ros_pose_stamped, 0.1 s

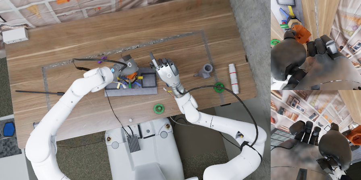R 601 -135 298, 90 21 -39, -40 3 -91, 60, tips -58 -124 241, -55 -198 240, -11 -127 172, 11 -127 167, 23 -134 139. L 573 -2 247, 26 18 -95, 57 -82 1, 42, tips -75 139 220, -77 196 222, -32 148 127, -13 151 125, 2 166 111. Camera 290 20 1384, 16 -3 -99, -21 -98 0
right_pose: {position: {x: 0.6009, y: -0.1349, z: 0.2981}, orientation: {x: -0.622, y: 0.555, z: -0.317, w: 0.452}}
right_gripper: {position: 0.0605}
right_thumb: {thumb_x: -0.0580, thumb_y: -0.1239, thumb_z: 0.2409}
right_index: {index_x: -0.0554, index_y: -0.1984, index_z: 0.2405}
right_middle: {middle_x: -0.0108, middle_y: -0.1272, middle_z: 0.1725}
right_ring: {ring_x: 0.0107, ring_y: -0.1266, ring_z: 0.1667}
right_little: {little_x: 0.0228, little_y: -0.1339, little_z: 0.1394}
left_pose: {position: {x: 0.5731, y: -0.0022, z: 0.2471}, orientation: {x: -0.942, y: -0.296, z: -0.154, w: 0.045}}
left_gripper: {position: 0.0422}
left_thumb: {thumb_x: -0.0753, thumb_y: 0.1393, thumb_z: 0.2203}
left_index: {index_x: -0.0766, index_y: 0.1964, index_z: 0.2220}
left_middle: {middle_x: -0.0320, middle_y: 0.1479, middle_z: 0.1274}
left_ring: {ring_x: -0.0131, ring_y: 0.1507, ring_z: 0.1254}
left_little: {little_x: 0.0019, little_y: 0.1658, little_z: 0.1113}

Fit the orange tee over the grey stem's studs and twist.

right_pose: {position: {x: 0.6009, y: -0.1349, z: 0.2981}, orientation: {x: -0.622, y: 0.555, z: -0.318, w: 0.451}}
right_gripper: {position: 0.0620}
right_thumb: {thumb_x: -0.0578, thumb_y: -0.1243, thumb_z: 0.2409}
right_index: {index_x: -0.0551, index_y: -0.1976, index_z: 0.2405}
left_pose: {position: {x: 0.5734, y: -0.0023, z: 0.2470}, orientation: {x: -0.935, y: -0.314, z: -0.155, w: 0.051}}
left_gripper: {position: 0.0000}
left_thumb: {thumb_x: -0.0753, thumb_y: 0.1392, thumb_z: 0.2203}
left_ring: {ring_x: -0.0131, ring_y: 0.1507, ring_z: 0.1253}
